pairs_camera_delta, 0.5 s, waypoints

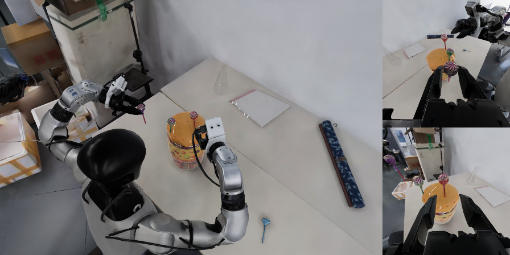R 39 4 851, -33 -54 77, 94 -25 23, 42. L -167 -62 871, 93 32 16, -15 76 -63, 26. Camera 947, 0 -63 -78

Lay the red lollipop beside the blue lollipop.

R: position x=-8 y=-13 z=-6 rotation rx=+1.2 ry=-1.3 rz=-0.5 grip=+1 | L: position x=+0 y=+0 z=+0 rotation rx=+0.1 ry=-0.1 rz=+0.0 grip=-26
